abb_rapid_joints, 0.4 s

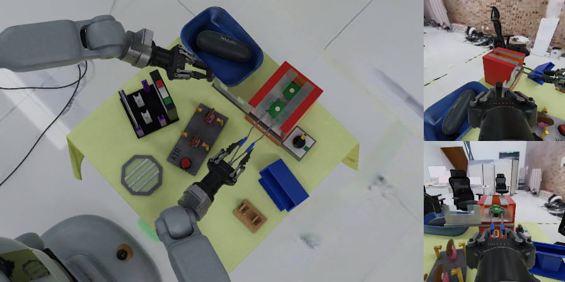R joints 1 58 -86 97 79 26 62, 624 -88 121, 96 9 -27, 9 -100 -1, 35. L joints 0 -39 54 -76 -67 17 23, 681 113 181, 54 -66 -53, -77 -63 0, 19. Camera 361 -228 1448, 15 16 -98, 72 -69 0
T_ROB_R: MoveAbsJ [1.1,57.7,-85.8,96.5,79.2,25.7,61.8], vmax, fine, tool0;
T_ROB_R: g_MoveTo 35.4;
T_ROB_L: MoveAbsJ [-0.5,-39.4,54.2,-76.0,-67.0,16.9,22.6], vmax, fine, tool0;
T_ROB_L: g_MoveTo 19.0;

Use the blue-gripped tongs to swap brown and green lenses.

T_ROB_R: MoveAbsJ [0.9,58.1,-85.6,96.2,79.9,25.3,61.6], vmax, fine, tool0;
T_ROB_R: g_MoveTo 25.6;
T_ROB_L: g_MoveTo 12.7;
